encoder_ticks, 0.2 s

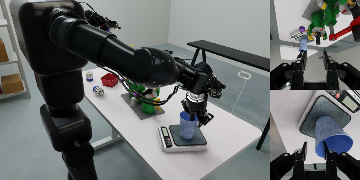R joints 47 -52 28 69 -85 50 -4, 417 -404 135, 33 12 -93, -6 99 11, 38. L joints -69 40 -8 -112 97 -32 8, 339 39 272, 31 -64 -71, 90 43 1, 39. Camera -171 -833 652, 48 73 -48, 84 -55 0
2584,1454,2364,2832,1076,2619,1999,38,1261,2497,1952,775,3146,1685,2134,39

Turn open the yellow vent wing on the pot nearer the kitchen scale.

2584,1454,2364,2833,1077,2619,1997,38,1261,2497,1952,775,3146,1685,2134,38
